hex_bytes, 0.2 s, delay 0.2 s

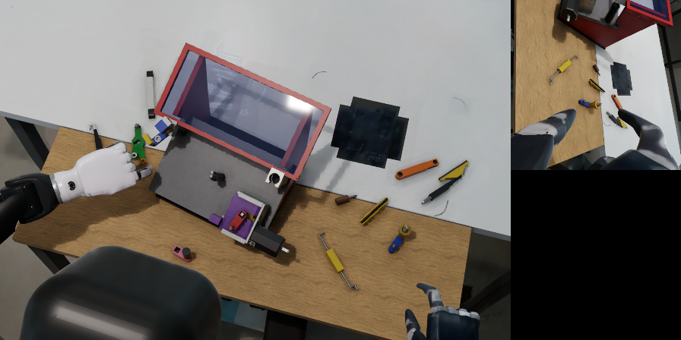R 248 1096 275, -27 60 75, 27 -70 66, 41, tips 1 85 169, 1 144 182, -12 97 120, -32 101 120, -51 103 119. L -226 1233 558, 24 80 55, 93 -35 10, 44, tips -14 103 158, -14 167 162, 5 116 106, 20 117 104, 41 119 105. Camera 1315, 0 91 41, 100 0 0

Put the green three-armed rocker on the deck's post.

8008008008008008008D48008008008008008008008008008008008008008008008837DB8C88CB86C88A8A5800800800800800800800800800800800800800800800
